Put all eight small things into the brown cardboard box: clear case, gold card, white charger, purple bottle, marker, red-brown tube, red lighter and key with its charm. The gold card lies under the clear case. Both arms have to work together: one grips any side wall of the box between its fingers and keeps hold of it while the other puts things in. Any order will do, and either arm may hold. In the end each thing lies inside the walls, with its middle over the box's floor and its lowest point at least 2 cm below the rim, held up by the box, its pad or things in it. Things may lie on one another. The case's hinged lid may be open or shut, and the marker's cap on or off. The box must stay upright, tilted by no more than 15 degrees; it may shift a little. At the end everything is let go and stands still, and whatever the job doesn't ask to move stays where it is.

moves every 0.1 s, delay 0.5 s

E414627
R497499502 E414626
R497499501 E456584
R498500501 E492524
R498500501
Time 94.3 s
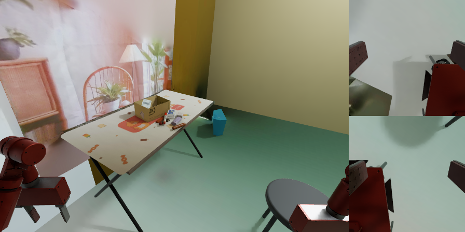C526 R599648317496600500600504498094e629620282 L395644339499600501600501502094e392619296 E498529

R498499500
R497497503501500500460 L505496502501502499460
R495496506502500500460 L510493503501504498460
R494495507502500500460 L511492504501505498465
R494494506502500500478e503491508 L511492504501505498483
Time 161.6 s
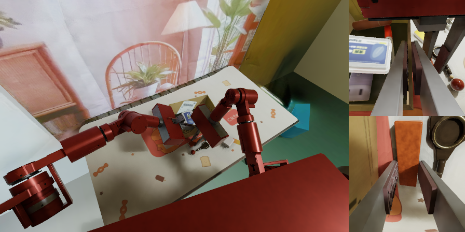C552 R523668346470595501549516414022e566625290 L520651353573561531535506407004e420592278 E483552

R497448516504489498490
R499457523504486497490
R502465528504484496490
R505472530505484496490
R505477531505484497490
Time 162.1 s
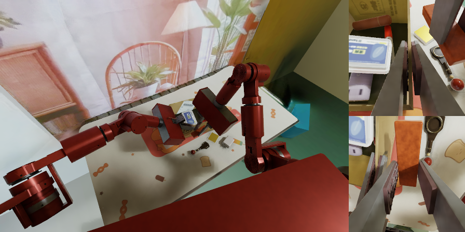C552 R523643346471596501557518419022e563618303 L520651353573561531535506407004e420592278 E483552

R505479531504483497490
R506479531504483497490
R504487518502491498490
R501496506
hold
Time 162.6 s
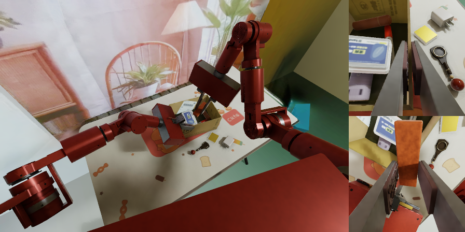C552 R524624358477597501578519440022e562602321 L520651353573561531535506407004e420592278 E483552

hold
hold
R501498501500499500490
R501496501501498500490
R500495503502495500490
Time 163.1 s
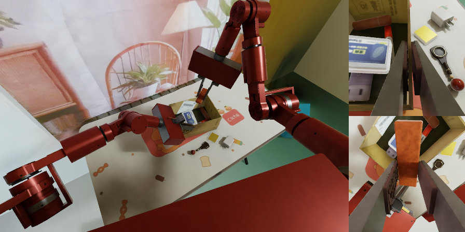C552 R525618368480598501588518456022e564592329 L520651353573561531535506407004e420592278 E483552

R501496505503493499490
R501497504502496499490
hold
hold
hold
hold
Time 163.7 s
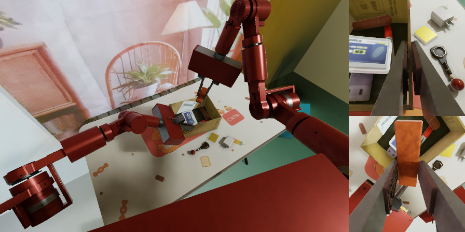C552 R525617368480598501590519461022e565591330 L520651353573561531535506407004e420592278 E483552

R499503501500498500490e501501500
R497512505501494499490e501502499
R496522511502488498490e502504498
R496533515502483497490e502505498
R497543516502480496490e503506498
R499550516502478495490e504507497
R502553515502478495490e503507497
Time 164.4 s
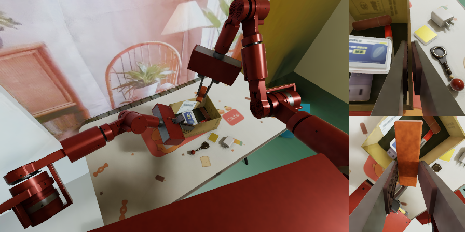C552 R525618370481598502592519465022e565591330 L520651353573561531535506407004e420592278 E483552

R506554513501479495490e503507497
R509552510501480495490e503506498
R510544507501483496490e503506498
R510534504500487496490e502504498
R507520502500492498490e501501500
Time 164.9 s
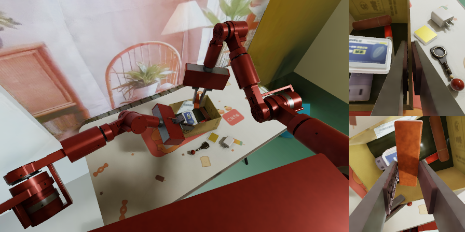C552 R523639377487599500599513501022e566594329 L520651353573561531535506407004e420592278 E483552

R502507501e501501500
hold
hold
hold
hold
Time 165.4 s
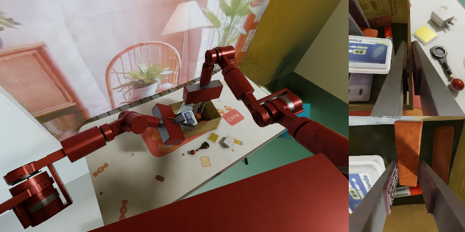C552 R528662381495600498595505531022e568597328 L520651353573561531535506407004e420592278 E483552

R500500500500500499514
R499500500500501499510
R499493500
R500486500
R502472495500503500500
R504460490500506501500
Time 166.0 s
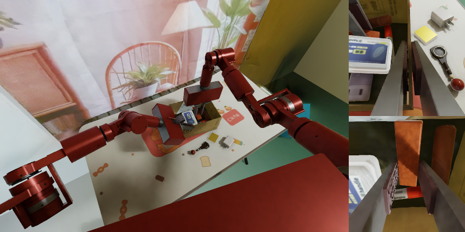C552 R528663381495600498594505533025e568597328 L520651353573561531535506407004e420592278 E483552

R509461481499510501500
R512465473499513502500e502512491
R514472468498515502500e501517488
R514476466498516502500
R514478466498516502500
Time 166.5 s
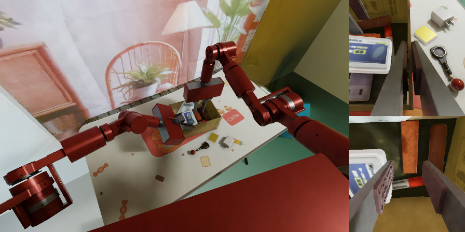C552 R529654380495600499595505530032e568597328 L520651353573561531535506407004e420592278 E483552

R515478466498516502500
R508488481499509501500
R501497495
hold
hold
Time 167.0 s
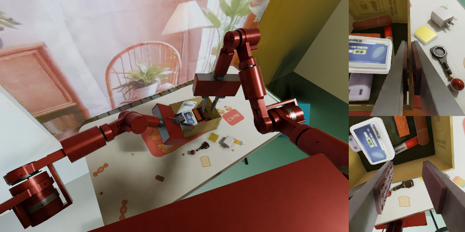C552 R535637365491600498600509504032e571602325 L520651353573561531535506407004e420592278 E483552

R497502498500503500500e497502497
R489508493500510502500e490508488
R480515486498519504500e481516476
R475520479497528506500e473520465
R475522472495534507500e470522456
R480525468492537507500e470519452
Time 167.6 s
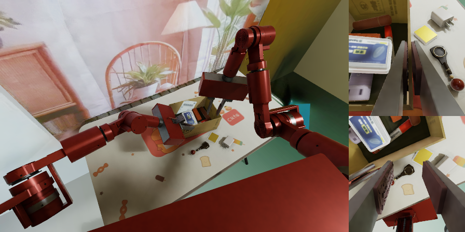C552 R538633359489599498599510492032e570606321 L520651353573561531535506407004e420592278 E483552

R486525466489537505500e472515451
R492523467489535503500e476510455
R496518473490528502500e481506463
R499512482493517501500e488502477
R499504492497506500500e495500491
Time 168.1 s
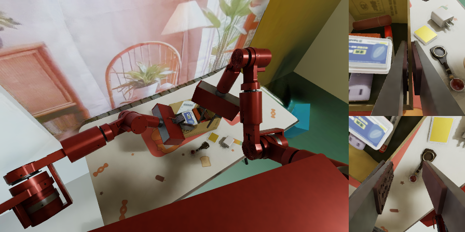C552 R529642349480598500583517447032e560614307 L520651353573561531535506407004e420592278 E483552

R499500498
hold
hold
hold
R499503500500500500495
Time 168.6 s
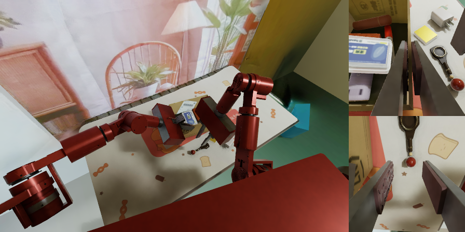C552 R526651337476597496548509412032e551618289 L520651353573561531535506407004e420592278 E483552

R499505500501500500495
R500509500501499500500
R500513499e518510501
R499510499500499499500e521510505
R501510500500498499500
R500512501501498499500
R500511500
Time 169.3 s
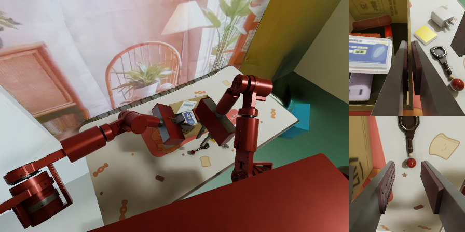C552 R526653337476597497547509412029e551619287 L520651353573561531535506407004e420592278 E483552

R499511499500498500500e514507501
R499513500e518507502
R501512501501498499500
R500511500
R500513499
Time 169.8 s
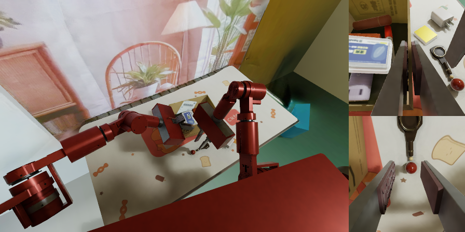C552 R525659337476597497549510414029e557623287 L520651353573561531535506407004e420592278 E483552

R500511499e511504500
R500511500e513504502
R501513501
R500511500
R500505499500499500472
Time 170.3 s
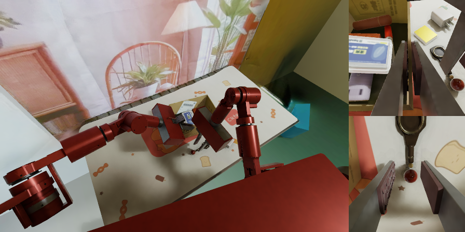C552 R525665337477597498552510415029e562625286 L520651353573561531535506407004e420592278 E483552

R500501500500499500472
R500500500500500500487
R500500500500500500493
R500500500500500500493
R500500500500500500493
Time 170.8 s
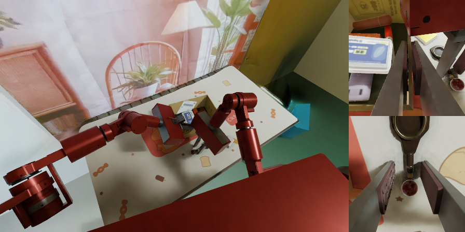C552 R525671337477597498552510415021e565627285 L520651353573561531535506407004e420592278 E483552

R500491500
R500482500500499499493
R500465500501497499493e500493521
R500451500501496500493e499488529
R502446506502494500493
R502446510503492499493
R505452522504488499493
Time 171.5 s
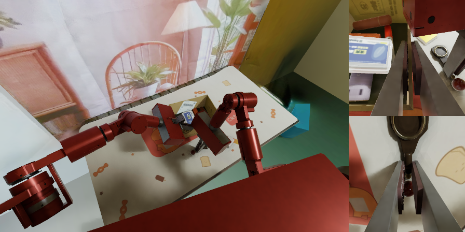C552 R525669336478597497553509416007e565626286 L520651353573561531535506407004e420592278 E483552

R504474518502492499493
R502493507
hold
hold
hold
